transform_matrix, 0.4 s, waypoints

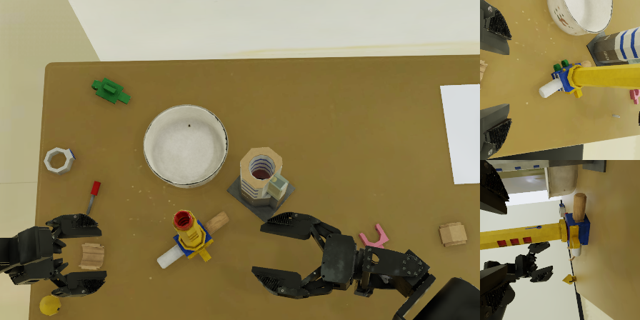R 278 -59 140, 28 94 -19, -95 30 12, 64. L 303 217 85, 6 -69 -72, -100 -9 0, 64. Camera 154 -16 1156, 27 -3 -96, -10 -100 0
right matrix: -0.174 -0.945 0.276 0.278 -0.146 0.302 0.942 -0.059 -0.974 0.124 -0.191 0.140; gripper: 0.064
left matrix: 0.065 -0.996 0.059 0.303 -0.714 -0.088 -0.695 0.217 0.697 0.003 -0.717 0.085; gripper: 0.064

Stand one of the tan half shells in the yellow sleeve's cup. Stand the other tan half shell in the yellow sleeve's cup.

right matrix: -0.467 -0.825 0.319 0.240 -0.313 0.491 0.813 -0.177 -0.827 0.280 -0.488 0.120
left matrix: -0.122 -0.985 -0.119 0.315 -0.697 0.170 -0.696 0.288 0.706 -0.002 -0.708 0.055
